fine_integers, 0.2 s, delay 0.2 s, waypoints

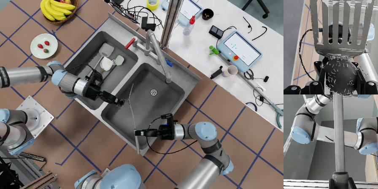R 428 -250 293, -63 76 18, -13 12 -98, 20. L 485 -98 305, 30 -94 -17, 15 -12 98, 39. Camera 492 -229 976, 13 12 -98, 64 -77 -1
42801,-25006,29304,-13381,-4693,5925,1962,48478,-9834,30508,17026,3565,1456,3899

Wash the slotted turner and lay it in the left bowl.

42744,-24934,29298,-13300,-4651,5973,0,48514,-9855,30517,16994,3534,1517,0
